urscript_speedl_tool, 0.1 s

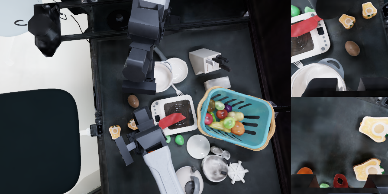R 11 672 -77, -25 95 -17, -46 4 89, 28. L -10 575 150, -4 92 -40, -100 0 10, 7. Camera 704, 0 99 12, 100 0 0

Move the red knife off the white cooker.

speedl(in_tool([0.033, -0.006, -0.052, 0.00, 0.00, 0.00]), a=5) # right
rq_move(178) # right
speedl(in_tool([0.000, 0.000, 0.000, 0.00, 0.00, 0.00]), a=5) # left
rq_move(248) # left
